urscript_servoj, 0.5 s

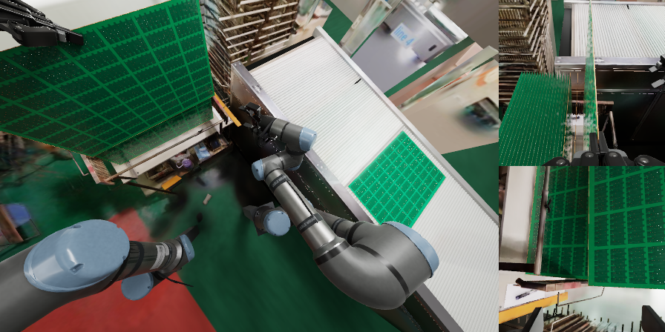R joints -85 -78 -131 -1 116 -100, 512 -276 124, 74 50 -45, 41 19 89, 88. L joints -76 -109 -38 -121 40 84, 638 115 378, 20 -75 -63, -95 -30 4, 3. Camera 182 -100 674, 18 -23 -96, -32 -93 16
servoj([-1.4832, -1.3608, -2.2866, -0.0165, 2.0208, -1.7523]) # right
rq_move(0) # right
servoj([-1.3228, -1.9033, -0.6671, -2.1140, 0.6902, 1.4732]) # left
rq_move(245) # left

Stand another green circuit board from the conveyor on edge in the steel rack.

rq_move(1) # right
servoj([-1.3092, -1.8710, -0.7486, -2.0814, 0.6884, 1.4984]) # left
rq_move(254) # left
